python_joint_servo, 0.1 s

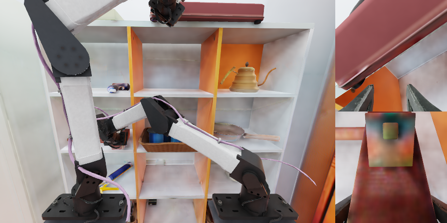R joints 61 160 133 -26 46 43, 408 273 331, 83 2 -55, 3 -100 0, 63. L joints -60 88 126 -45 -60 31, 290 15 890, 100 1 -6, -3 -80 -61, 33. Camera -299 13 676, 97 -1 -24, -1 -100 1
right.servo_j([1.072, 2.786, 2.315, -0.448, 0.807, 0.755])
right.gripper.move(0.063)
left.servo_j([-1.041, 1.535, 2.203, -0.785, -1.046, 0.548])
left.gripper.move(0.033)

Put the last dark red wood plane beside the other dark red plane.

right.servo_j([1.072, 2.819, 2.325, -0.545, 0.848, 0.757])
right.gripper.move(0.029)
left.gripper.move(0.034)
